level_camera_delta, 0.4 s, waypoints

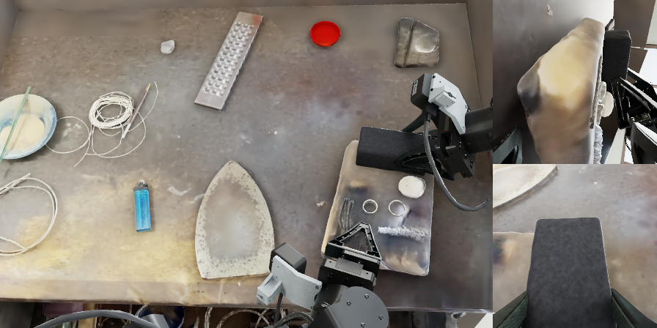R 163 817 471, -83 55 11, 24 17 96, 48. L 82 826 320, 32 39 86, 13 -92 37, 75. Camera 882, -7 87 49, 100 8 0

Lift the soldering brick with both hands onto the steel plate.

R501498501500499500456 L501503509499503502501
